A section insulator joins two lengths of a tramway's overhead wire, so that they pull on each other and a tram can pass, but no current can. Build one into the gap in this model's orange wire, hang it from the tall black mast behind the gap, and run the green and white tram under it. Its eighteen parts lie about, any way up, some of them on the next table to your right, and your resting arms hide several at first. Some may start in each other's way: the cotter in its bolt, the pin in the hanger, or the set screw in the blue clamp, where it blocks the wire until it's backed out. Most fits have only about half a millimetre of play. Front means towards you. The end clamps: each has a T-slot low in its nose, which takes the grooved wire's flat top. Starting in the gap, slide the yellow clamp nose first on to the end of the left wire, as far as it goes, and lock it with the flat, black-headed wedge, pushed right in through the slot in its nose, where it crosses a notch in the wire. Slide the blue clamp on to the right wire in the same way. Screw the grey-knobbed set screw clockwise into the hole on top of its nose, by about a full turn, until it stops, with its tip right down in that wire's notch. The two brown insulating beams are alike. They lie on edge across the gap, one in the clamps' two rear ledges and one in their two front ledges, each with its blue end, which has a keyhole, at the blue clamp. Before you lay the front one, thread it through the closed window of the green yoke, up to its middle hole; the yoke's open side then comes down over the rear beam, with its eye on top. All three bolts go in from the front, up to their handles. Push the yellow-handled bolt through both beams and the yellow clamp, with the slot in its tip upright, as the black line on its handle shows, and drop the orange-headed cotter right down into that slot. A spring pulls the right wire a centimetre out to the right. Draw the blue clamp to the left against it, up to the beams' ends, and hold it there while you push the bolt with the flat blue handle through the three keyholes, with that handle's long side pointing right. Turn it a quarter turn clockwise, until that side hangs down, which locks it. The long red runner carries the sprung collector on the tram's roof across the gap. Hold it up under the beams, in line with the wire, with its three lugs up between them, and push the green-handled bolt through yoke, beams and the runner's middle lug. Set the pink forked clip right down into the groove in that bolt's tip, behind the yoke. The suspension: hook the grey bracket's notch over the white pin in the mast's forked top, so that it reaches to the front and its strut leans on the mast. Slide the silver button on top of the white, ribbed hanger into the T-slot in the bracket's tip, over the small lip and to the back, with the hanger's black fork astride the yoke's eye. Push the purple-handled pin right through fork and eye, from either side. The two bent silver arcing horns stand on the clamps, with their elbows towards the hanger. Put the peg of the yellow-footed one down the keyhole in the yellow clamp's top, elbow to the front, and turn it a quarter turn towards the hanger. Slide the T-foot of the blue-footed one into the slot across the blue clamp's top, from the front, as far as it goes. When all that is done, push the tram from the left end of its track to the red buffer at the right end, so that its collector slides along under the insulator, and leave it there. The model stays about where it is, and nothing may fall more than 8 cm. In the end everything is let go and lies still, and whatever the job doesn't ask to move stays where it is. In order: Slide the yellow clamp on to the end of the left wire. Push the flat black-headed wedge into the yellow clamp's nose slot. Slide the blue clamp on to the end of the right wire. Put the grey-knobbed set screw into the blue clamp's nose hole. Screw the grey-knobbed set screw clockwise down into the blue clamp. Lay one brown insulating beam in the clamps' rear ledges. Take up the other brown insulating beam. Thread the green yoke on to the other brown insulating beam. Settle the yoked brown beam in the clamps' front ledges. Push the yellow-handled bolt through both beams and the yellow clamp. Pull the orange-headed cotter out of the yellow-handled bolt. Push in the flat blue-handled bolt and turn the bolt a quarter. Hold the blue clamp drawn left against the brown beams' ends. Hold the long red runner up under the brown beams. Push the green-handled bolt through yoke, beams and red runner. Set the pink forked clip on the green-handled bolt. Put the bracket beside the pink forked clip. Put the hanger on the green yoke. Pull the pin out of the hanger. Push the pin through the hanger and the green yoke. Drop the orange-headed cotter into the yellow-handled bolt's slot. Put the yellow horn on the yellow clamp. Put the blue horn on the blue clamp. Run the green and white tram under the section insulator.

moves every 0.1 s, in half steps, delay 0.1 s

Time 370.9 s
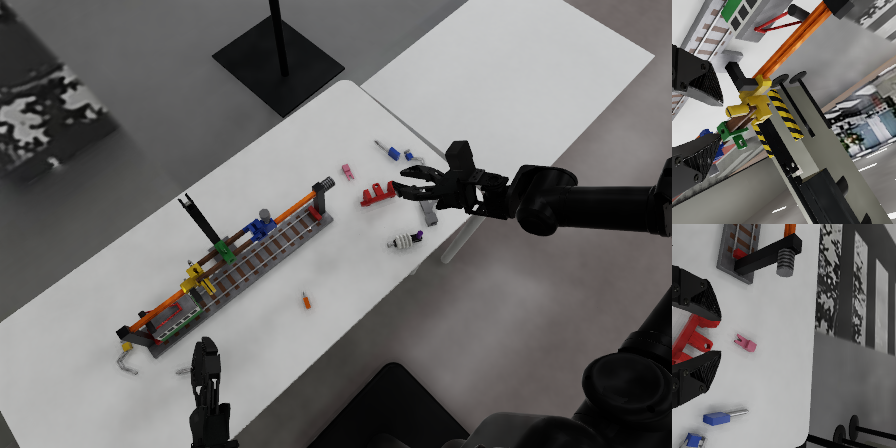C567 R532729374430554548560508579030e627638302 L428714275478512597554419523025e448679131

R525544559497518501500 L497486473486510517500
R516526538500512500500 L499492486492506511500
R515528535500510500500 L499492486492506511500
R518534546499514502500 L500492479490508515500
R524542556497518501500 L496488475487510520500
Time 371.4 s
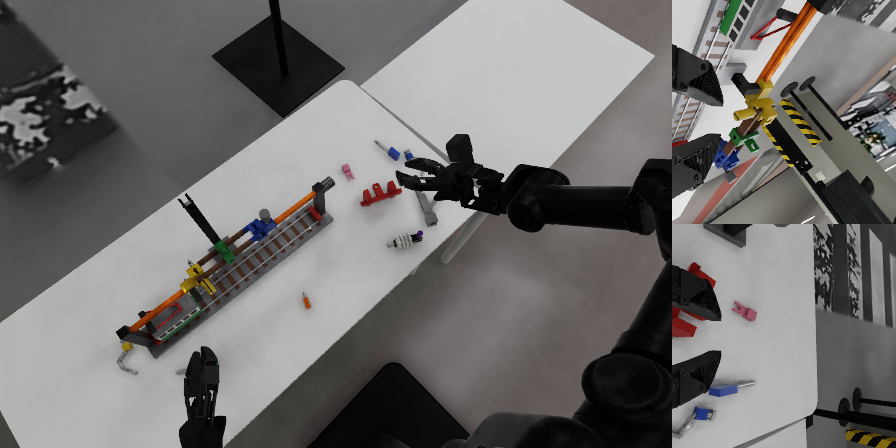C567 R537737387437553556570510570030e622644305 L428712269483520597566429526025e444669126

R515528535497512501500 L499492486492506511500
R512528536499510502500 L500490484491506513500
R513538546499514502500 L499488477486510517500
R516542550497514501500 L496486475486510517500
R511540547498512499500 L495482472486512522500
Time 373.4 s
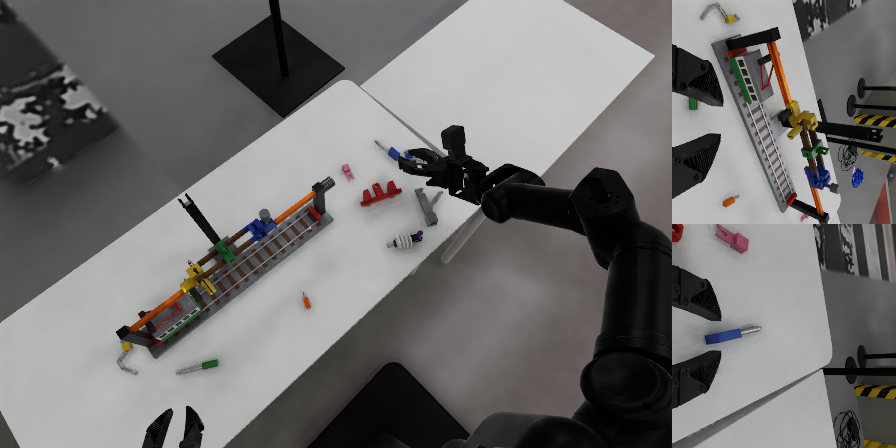C567 R542753406447553566582513556030e607659309 L425701243490555583599496514025e437613121

L499494490496502507500
L497494494497502505500
L496498498
hold
hold
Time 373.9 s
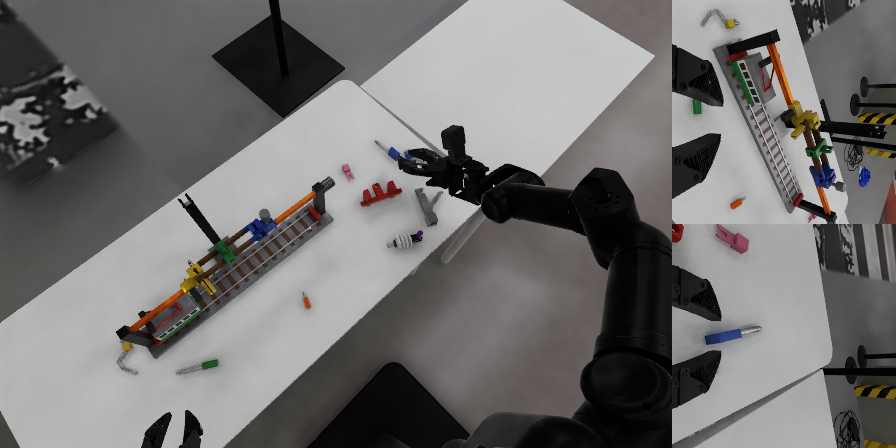C567 R542753406447553566582513556030e607660309 L425700242490556582599499512025e438610121

hold
R498504504505502496500
R495508504508500493500
R491512504513498489500
R497516510518500485500
R492518510519500486500
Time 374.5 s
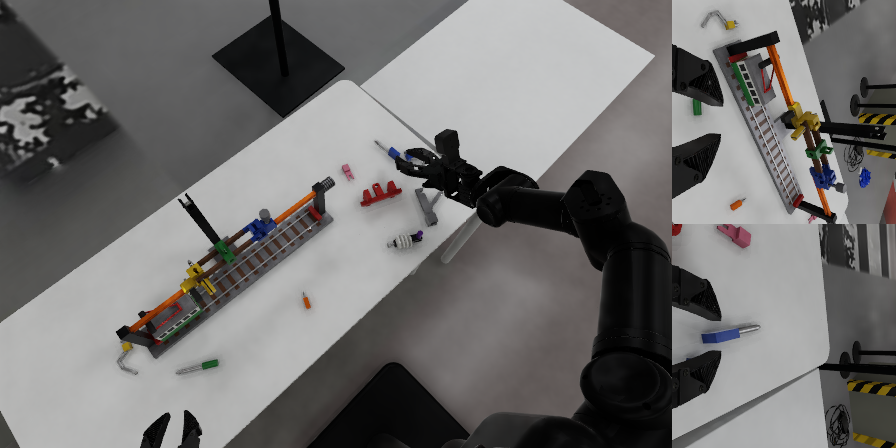C567 R540755408450551570582504556030e604662309 L425700242490556582599500512025e438610121

R493520508517498486500
R496518507510498490500
R499514511507500495500
R499510511
R500512509
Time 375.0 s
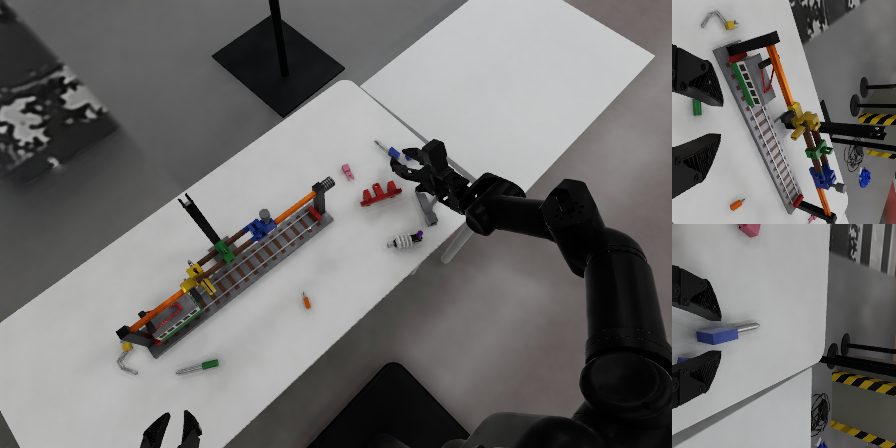C567 R538759410453548575582491557030e598667308 L425700242490556582599500512025e438610121

R501510510
R500510509
R498506508
R498504508
R501502507
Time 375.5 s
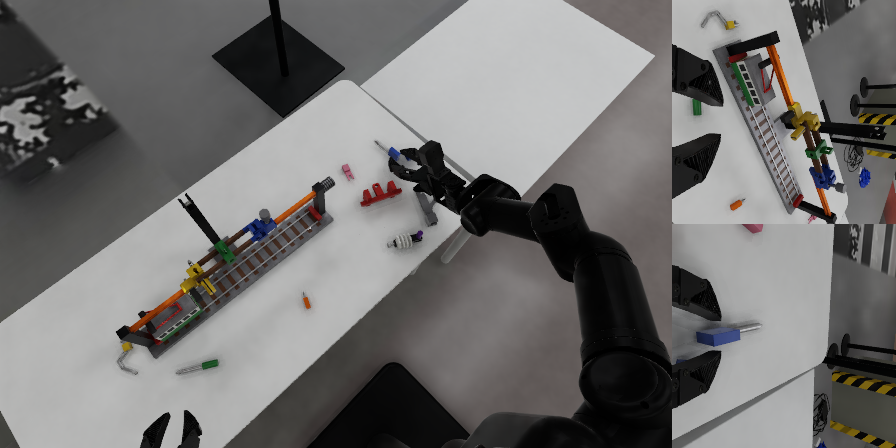C567 R537761411453547575582491557030e594671307 L425700242490556582599500512025e438610121

R502502505
hold
hold
hold
hold
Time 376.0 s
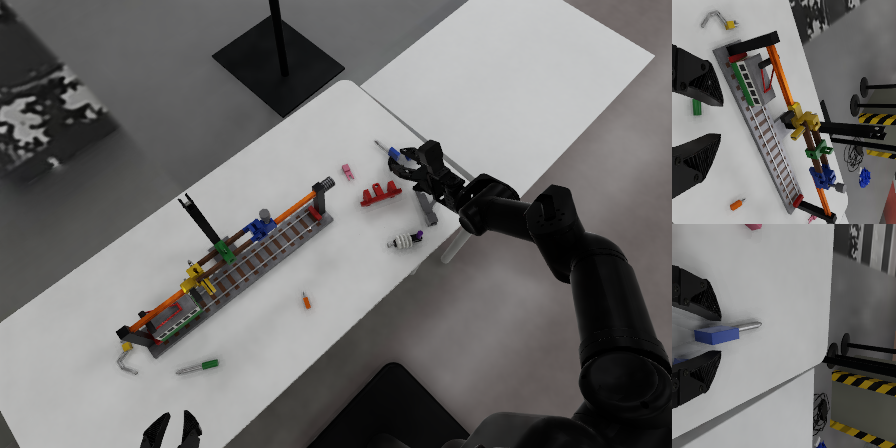C567 R537762412454547575582491557030e593671307 L425700242490556582599500512025e438610121

R502500501501500498470
R500500500501500498470
R500500500500500500477
R500500500500500500489
R500500500500500500489
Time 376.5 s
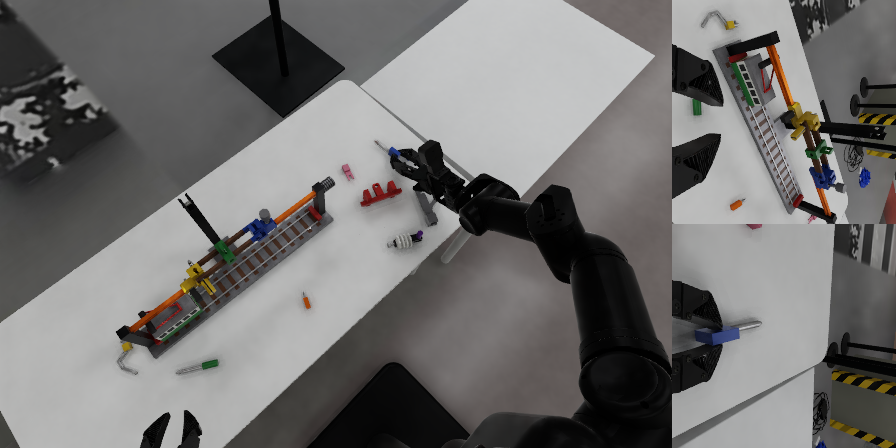C567 R538762412454547575582490557012e593671307 L425700242490556582599500512025e438610121

R500500500500500500489
R500498500
R500494500500498500490
R499490497
R504486502
R504482502
R503480499
R505466496
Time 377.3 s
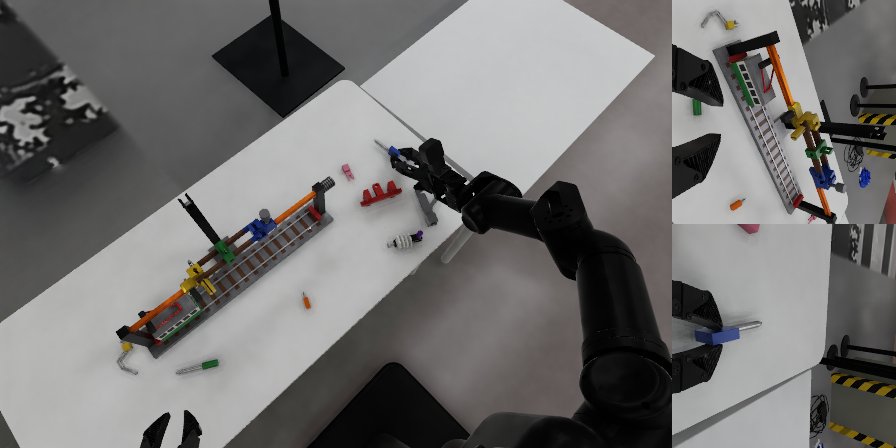C567 R537759412453548574581491557012e596669308 L425700242490556582599500512025e438610121

R505456491
R504458493
R501468494
R500484496
R502492501
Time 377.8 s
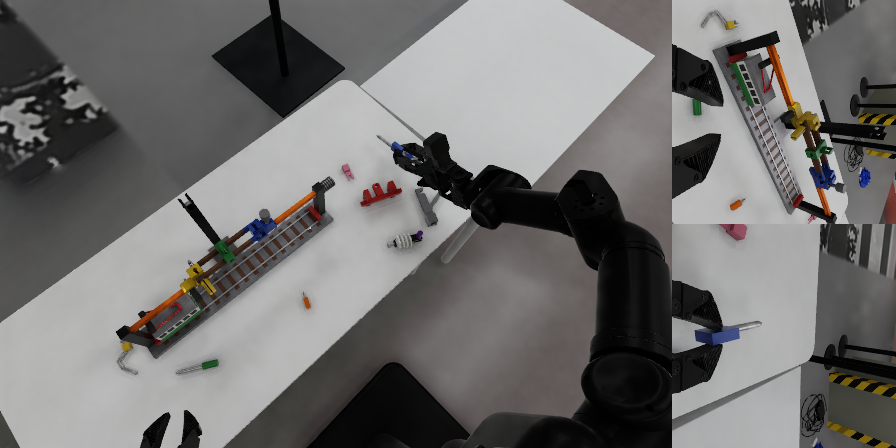C567 R538751410453548574581491557012e603661309 L425700242490556582599500512025e438610121

hold
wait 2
R497492489497500501490
R495486477496500503490
R486474458493500508490 L504500502502498496500
R481466444489500512490 L504500505504498493500
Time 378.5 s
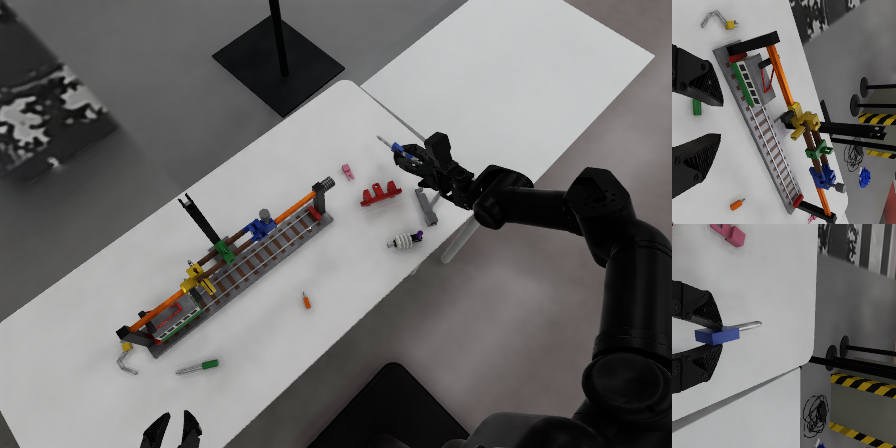C567 R538749407453549573582493557012e607658309 L425700242490556582599499513025e438611121

R482472454491500509490 L504502505503498495500
R479470454492500510490 L506502506504496493500
R475466445489500512490 L510502508505494487500
R475462438488500514490 L513504509507494483500
R482472458492500510490 L510504508506496489500
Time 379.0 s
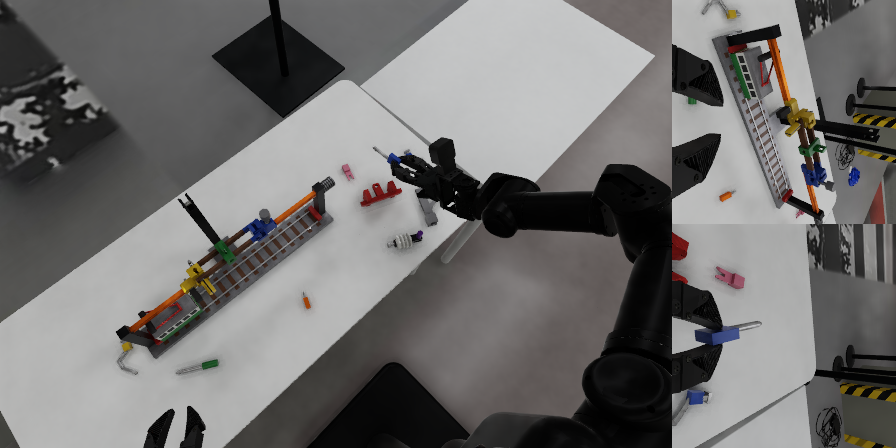C567 R534742393449551569582505557012e615651308 L427700244492554584598491515025e437614120

R478474456492500510490 L510506508505496487500
R476470448489502512490 L513506509508494482500
R469464440488502514490 L517506511509492480500
R476472460492500510490 L512506507506494485500
R476474457492500510490 L513506509506494485500
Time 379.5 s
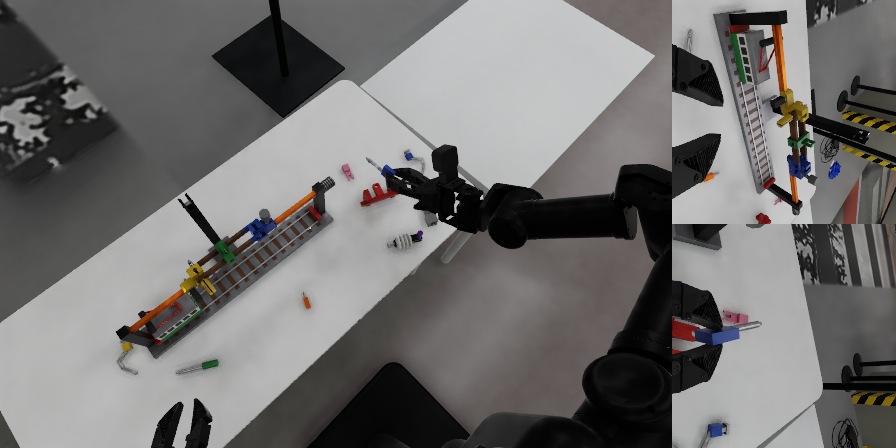C567 R528736381445552565581517555012e621646306 L430701247495549587595477519025e436619120

R473470449489502512490 L515506510508494482500
R466466438486500513490 L518508512510492478500
R476474460492500510490 L510506508508494486500
R476474460492500510490 L512506507506496485500
R473474449489502512490 L515506510508494482500
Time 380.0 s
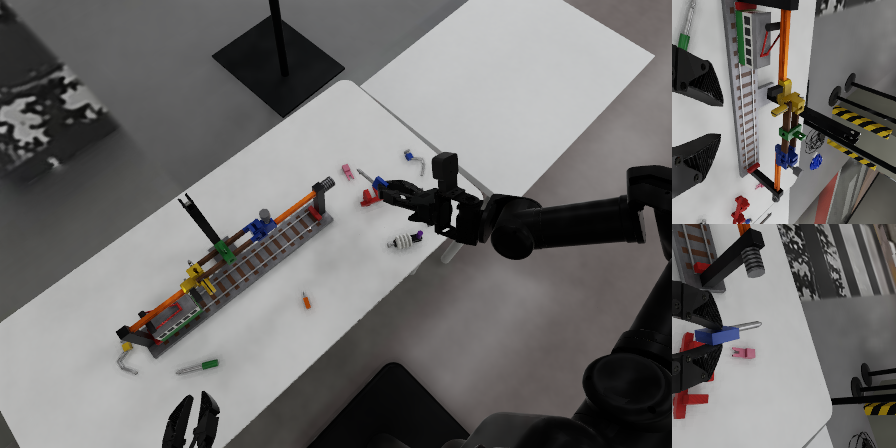C567 R522730369441553561580529553012e624642304 L433701250497543590590462521025e436625119

R466470438485500515490 L518506512510492478500
R477480458490500510490 L512508507506494485500
R476480460492500510490 L511506506505494487500
R471478450489502512490 L515506510508492482500
R464474437486500513490 L518508512510492478500
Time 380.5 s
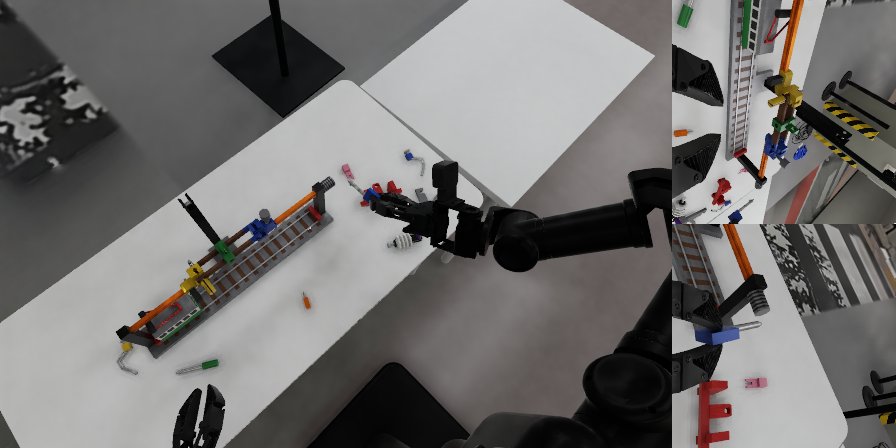C567 R516724359436552557577540549012e625641303 L435701252497537593583449523025e436631119

R477482458491500509490 L512508507506496485500
R476482460490500510490 L510506508506496485500
R471480450487502511490 L515506510508494482500
R462476436486502513490 L518508512510492478500
R472482455490500510490 L512508507506494485500
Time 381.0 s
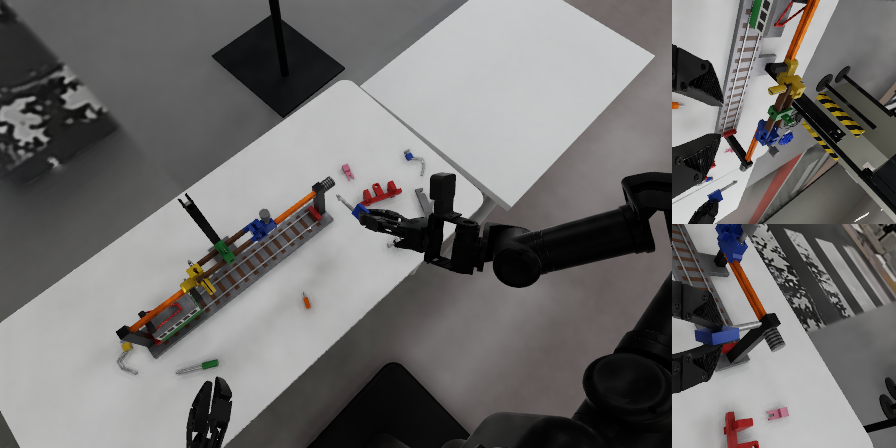C567 R508719344432551552573554543012e625641303 L440702256498529596571434522025e436640119

R472486455490500510490 L512506507505494487500
R466482449489502512490 L513504509508492482500
R457480433485500515490 L518508512510492478500
R472488455488498509490 L512508507506496485500
R474490456488500509490 L512508507506494485500
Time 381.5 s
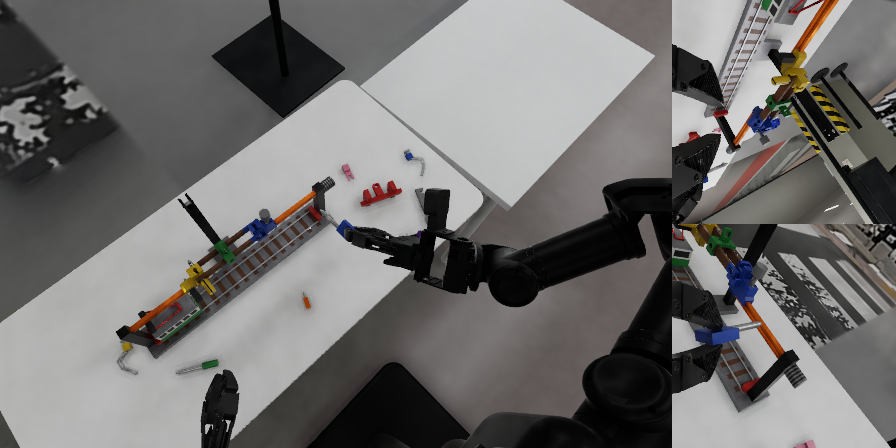C567 R501714333427549548567564537012e623644304 L443702259497523597561423520025e438648120

R464484448488502514490 L513506509508492482500
R454482434485500515490 L520508513508492477500
R472492455489500508490 L511508508505496487500
R470490459488500509490 L512506507506496485500
R463488450486500513490 L513506509508492482500
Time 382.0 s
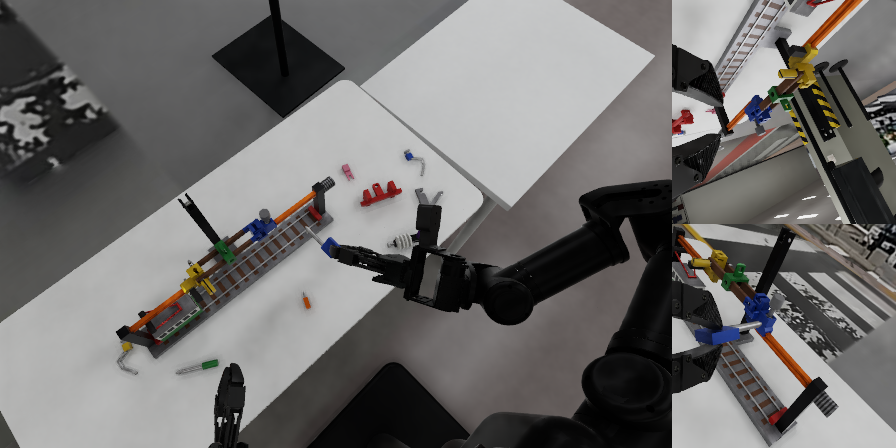C567 R492710321422546543560574529012e618649306 L446703262495517598547414517025e440657121

R453484436485500515490 L518508512510492478500
R471492457490500510490 L512508507506494485500
R469494456488500509490 L511508506505494487500
R462492454486502513490 L513506509508494482500
R450486438484500516490 L518508512508492477500
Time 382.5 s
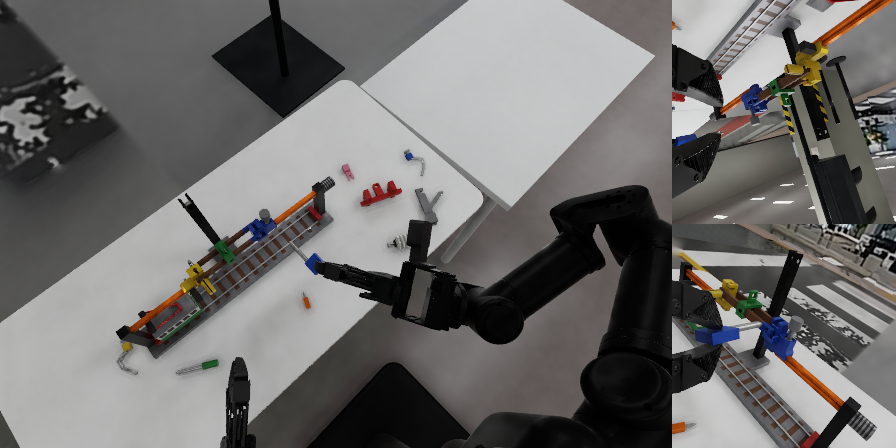C567 R483707310418542540552583520012e611657308 L449703265491510599533406513025e444665122

R469494458488500509490 L512508507506494485500
R467498461489500508490 L514508508506494485500
R458496456487502511490 L513508509508494482500
R447492443484500516490 L518508512510494478500
R466498466490500510490 L511508506505494487500
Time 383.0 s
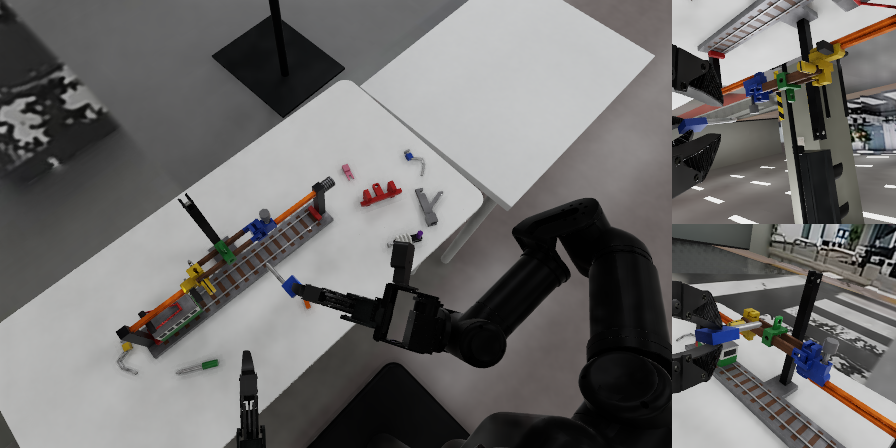C567 R472705298414537535543590510012e600667307 L453704268487504599517402506025e449673124

R464498469490500510490 L513508509505492482500
R458496468487502511490 L517508514508492477500
R459496462488502509490 L520508513510494478500
R470498476493502508490 L513508518509492480500e539540512
R476502482494500506490 L512508525507492479500e542542519
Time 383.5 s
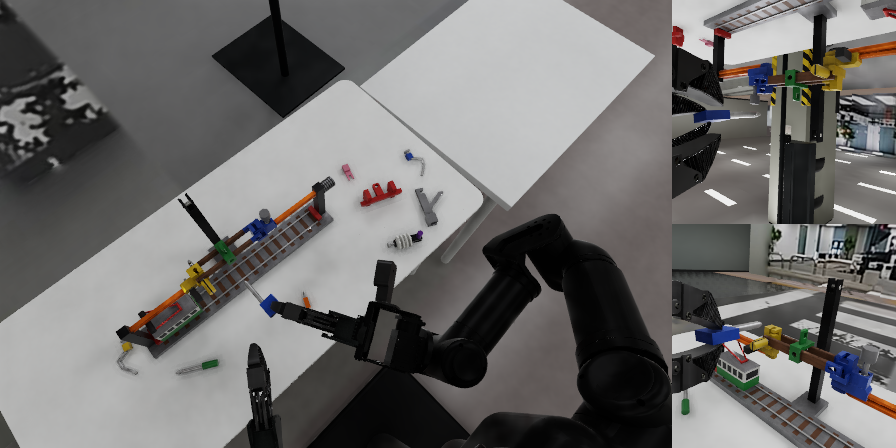C567 R463704289411532532535594501012e590676304 L456704272482499598500400499025e455682127

R485502490495500504490 L508506518506494485500
R495500497 L500506516502498492500
L498506517500498496500
L498500517502498496500
L499500515
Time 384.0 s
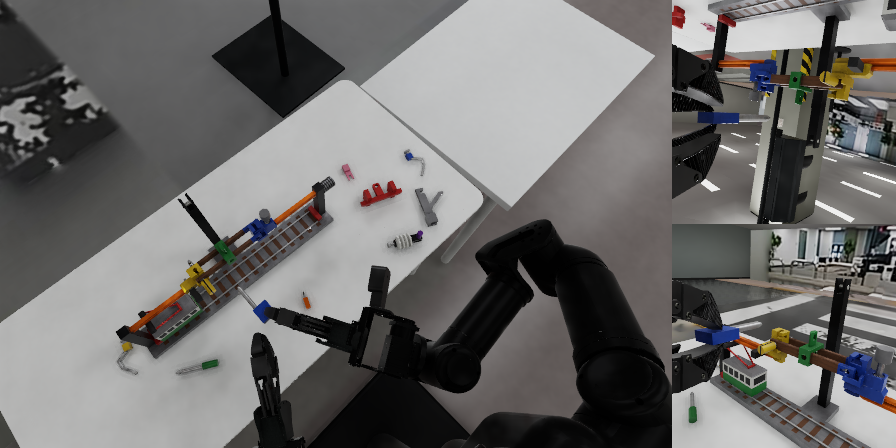C567 R461704286410531531532595499012e588678303 L458705277478497598491401495025e461688131

L500502509
L500502512
L499504513
L499502513
L499502506
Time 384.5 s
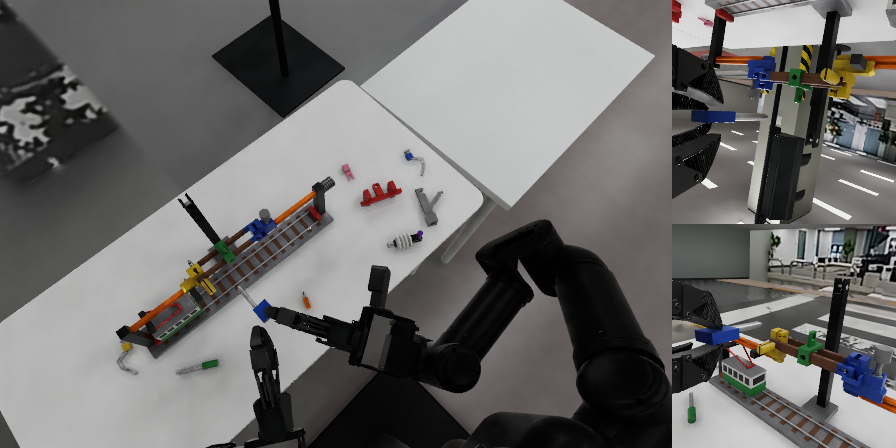C567 R461704287410531531532595499012e588678303 L457705280477496597490401494025e462690133

hold
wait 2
L503504506499500497500
L504504514
L503502520497498496500
L501502519
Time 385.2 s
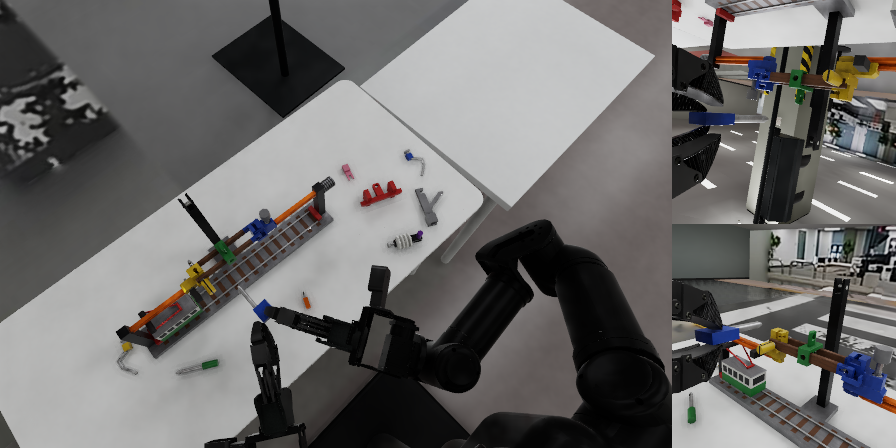C567 R461704287410531531532595499012e588678303 L457705282477498597489401495025e463692135

L500498516
L498500512
L497500514
L497500514
L496500511
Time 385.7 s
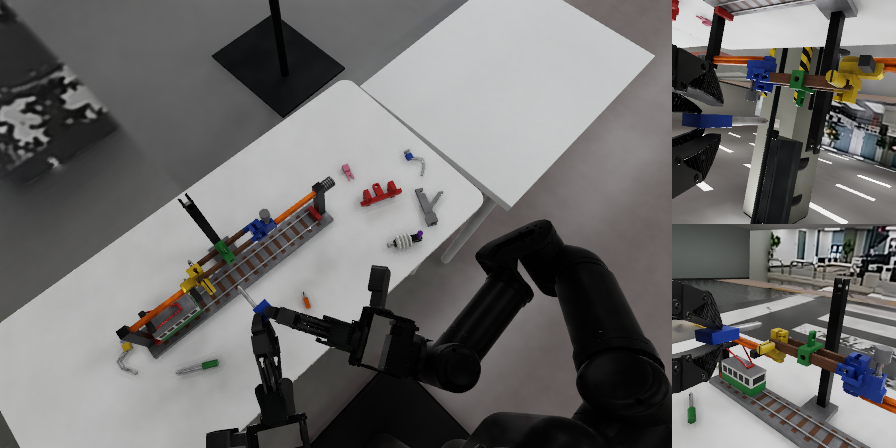C567 R461704287410531531532595499012e588678303 L457705286477498597488401495025e463694139

L497500510
L499500506500500500475
L501500503500500500475
L502502501500500500481
L502502501500500500489
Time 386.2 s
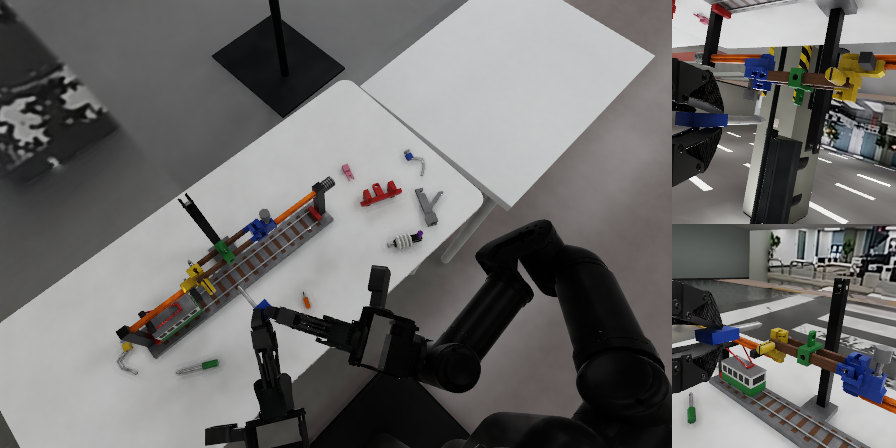C567 R461704287410531531532595499012e588678303 L456705288476498597488401495012e463694140

L502502501500500500489
L500500500500500500489
L501500498
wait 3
R498498499500500500514
R498498499500500500511
R500500500500500500509
hold
hold
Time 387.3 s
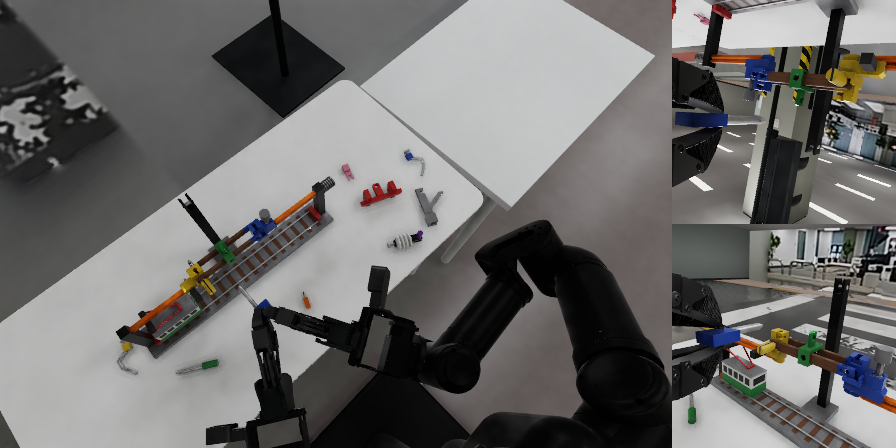C567 R460704287410531531532595499021e588679303 L457705288476498597488401495012e463694141

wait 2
R505498498
R511496497
R522494494
R529494489
R530492487
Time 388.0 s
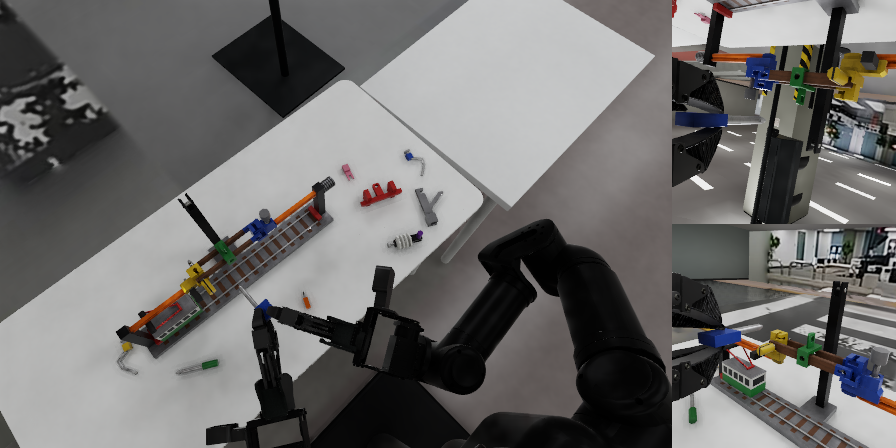C567 R463703286410531532532595499021e589678303 L457705288477498597488401495012e463694140

R527494488 L499504502
R524498490
R521500491
R516500493
R513502493
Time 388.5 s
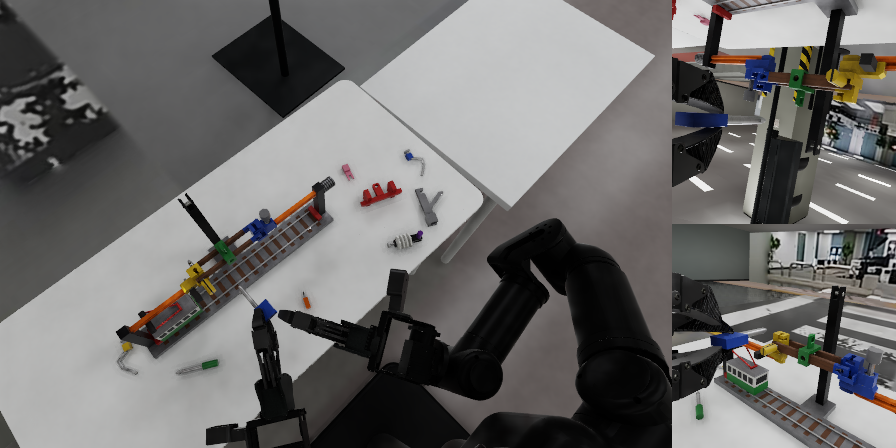C567 R468700284410530532532595499022e593677303 L457705288477498597488401495012e463694140

R515500494
R516500493
R515500494
R509504496
R504504497
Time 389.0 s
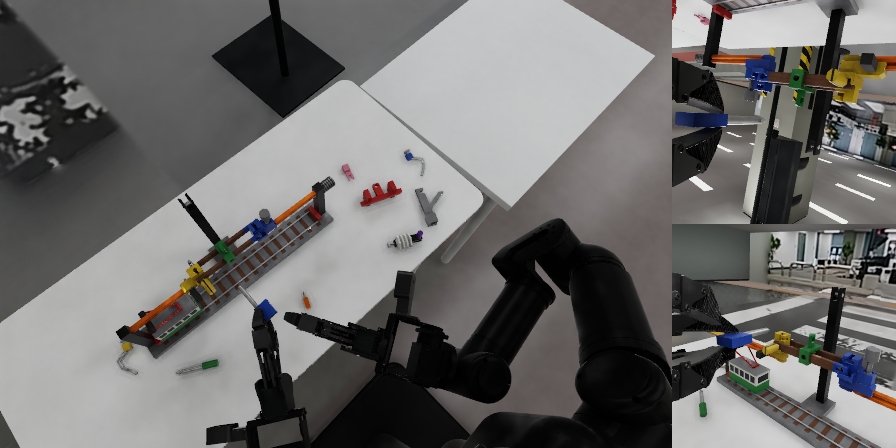C567 R471700283410530532532595499022e595677303 L457705288476498597488401495012e464695141

R501504498
R501504498
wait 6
R504500505503498499500
R509500509506496497500
R518500521516492493500
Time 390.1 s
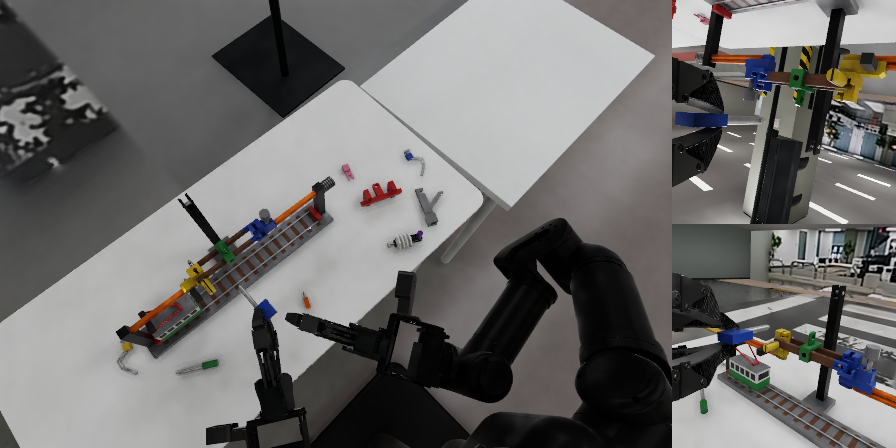C567 R472700283410531531533594500022e597675303 L457705288476498597488401495012e463695141

R522496526521486491500
R531496535526484489500
R534494542532482488500
R538498544533480486500
R538496544532480488500
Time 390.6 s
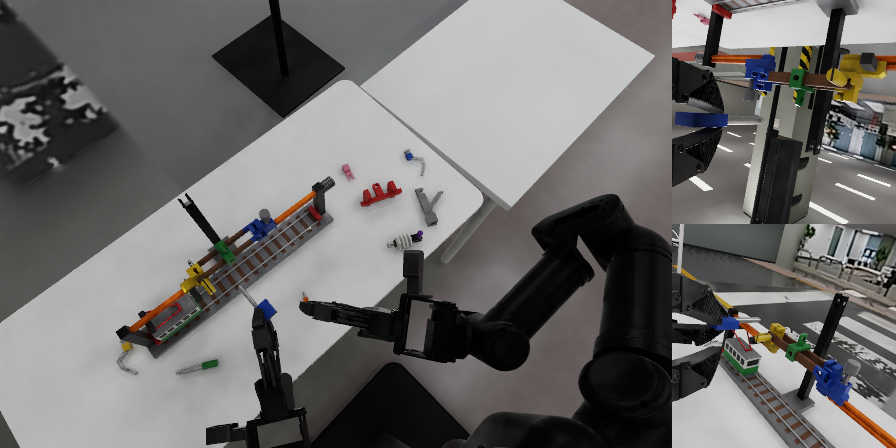C567 R479701290409534525540588525022e609660307 L457705288476498597488401495012e463695141

R537494545532480488500
R537494545533480486500
R537494550533482486500
R535492549533482486500
R535494549535482487500
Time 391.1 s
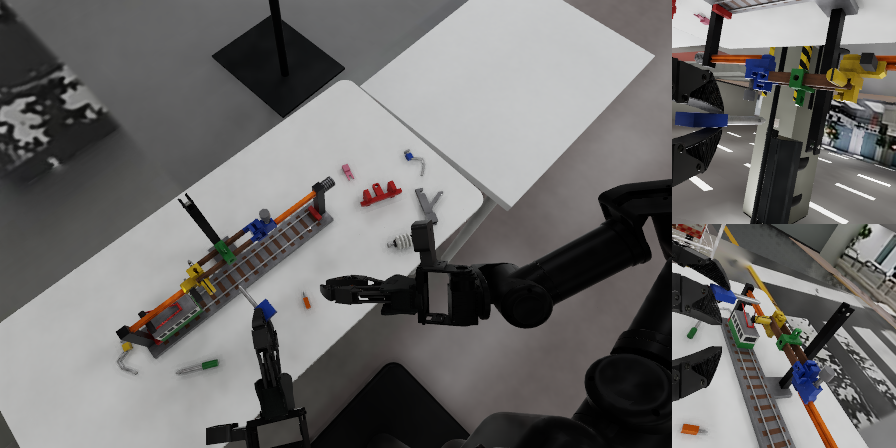C567 R489702300410540518543572555022e624642304 L457705288476498597488401495012e463695141

R535492549534480489500
R537496550532480488500
R536494552533482486500
R537494550533482486500
R536492547534482489500
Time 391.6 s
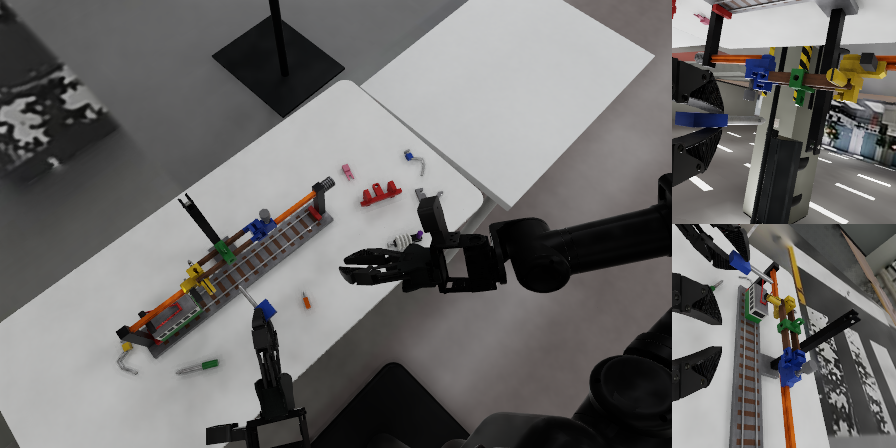C567 R498702310412546514537548579022e632632298 L457705288476498597488401495012e464695141

R537494550532482488500
R538496548533482486500
R534494546532482488500
R527494538524486490500
R523494533518490492500
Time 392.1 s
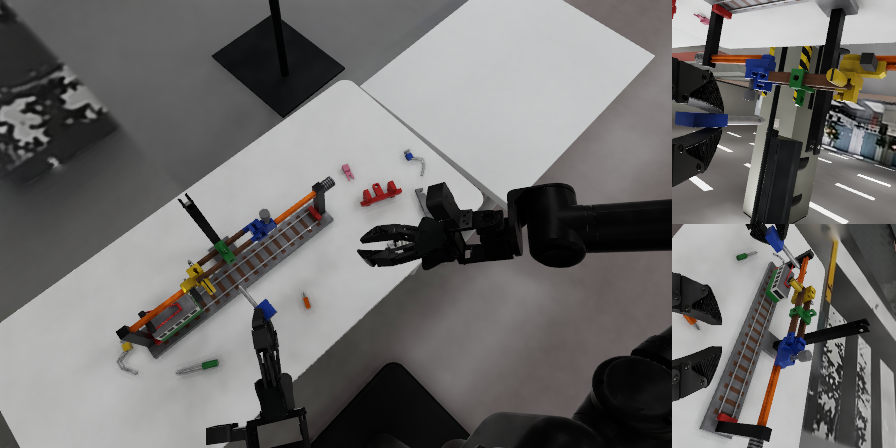C567 R507702320415552512526521594022e636628293 L457705288476498597488401495012e464695141

R514494521512494495500
R512496516511494497500
R511496513512494495500
R514496517510496494500
R510494515509494496500
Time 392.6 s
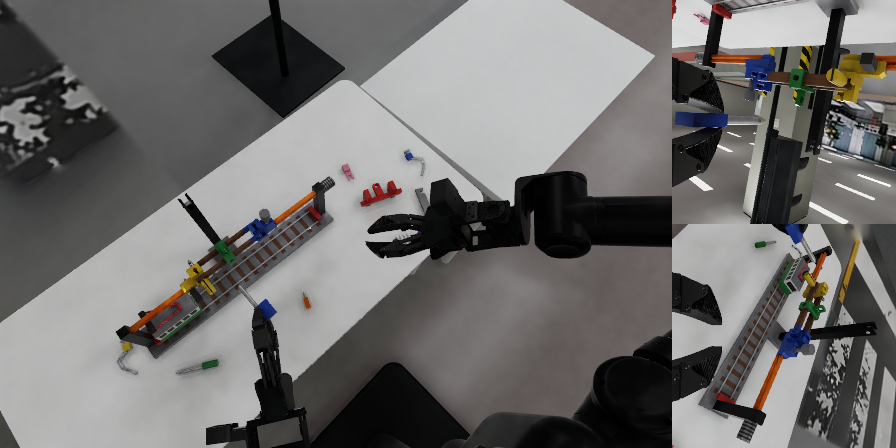C567 R511701324417555512521509597022e637626292 L457705288476498597488401495012e464695141

R508496514508496498500
R508496514508496498500
R510496515508496498500
R507496513506498497500
R503498506
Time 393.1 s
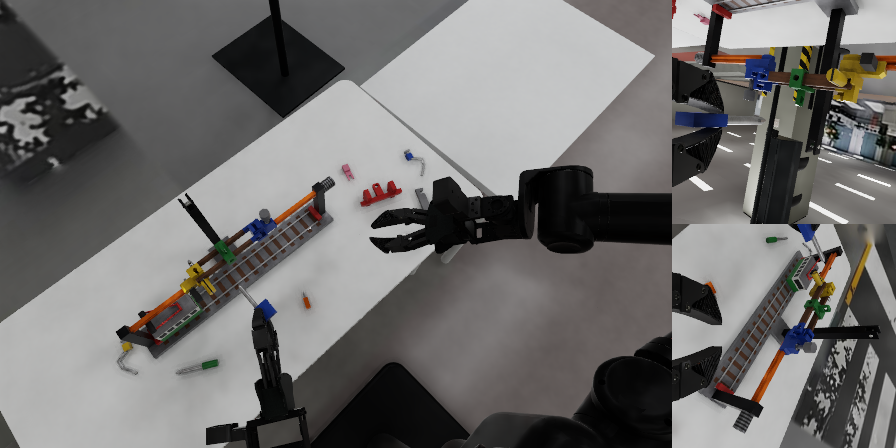C567 R513701327419557512517502599022e638625291 L457705288476498597488401495012e464695141

R499496502
R499496502
R499496502
R499496502
hold
hold
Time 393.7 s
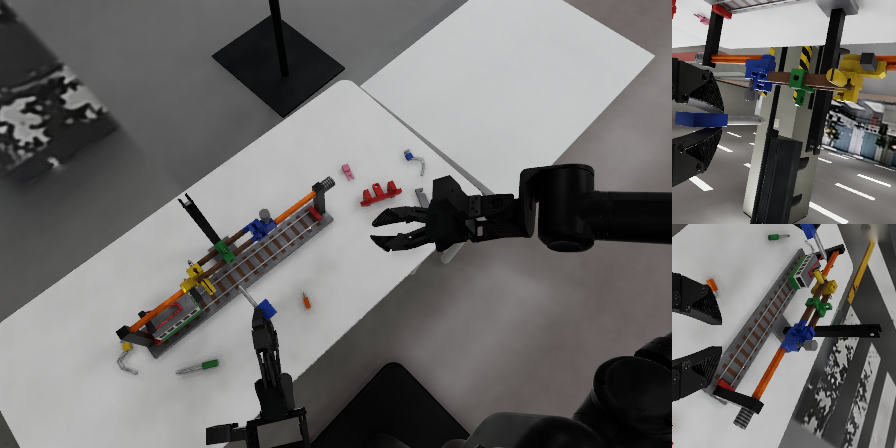C567 R513701327419557513517501599022e638625291 L457705288476498597488401495012e463695142

hold
L503510511e496502511
L512536541496500498490e490512547
L527564576496502500490e484518592
L541574600493504508490e477514624
L543570604493506517490e474502634
L537550591495506522490e476492619
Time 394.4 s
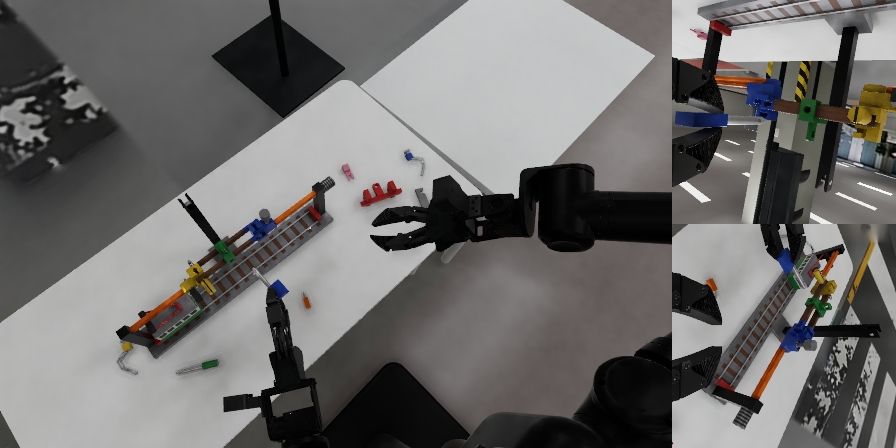C567 R513701328419557513517501599022e638625291 L462718303477501597490401499012e461697158

L520530559496504520490e483488580
L507512524497502510490e491492534
L500504504
hold
hold
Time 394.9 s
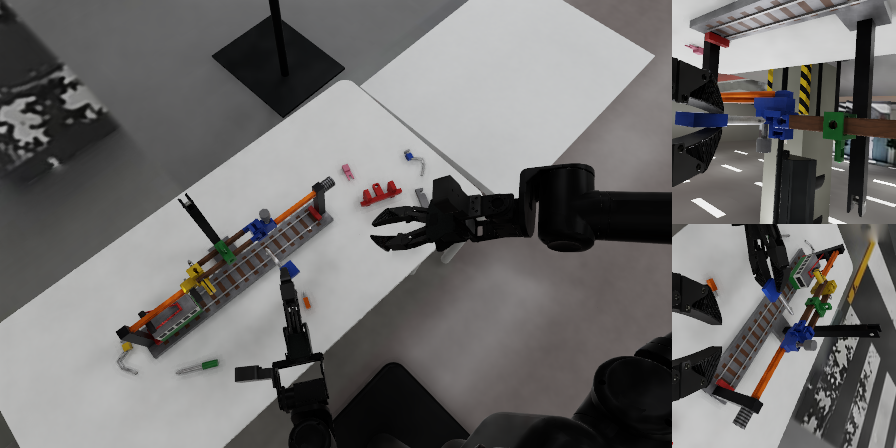C567 R513701328419557513517501599022e638625291 L466723313479502598499400501012e458696173

hold
L498500504
L494500506
L490500510
L491500513
L488496514502502501490
L492496510
L492496507
